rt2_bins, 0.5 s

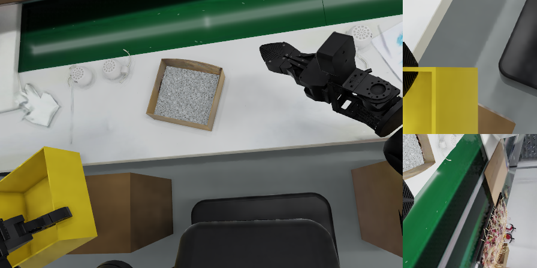R 458 -62 250, 64 65 -41, 71 -70 0, 0. L 136 452 193, 24 -18 -95, -38 89 -26, 4. Camera 158 -22 857, 21 18 -96, -5 -98 -20

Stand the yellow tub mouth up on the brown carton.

0 128 128 128 128 128 128 255 96 131 78 156 120 90 255
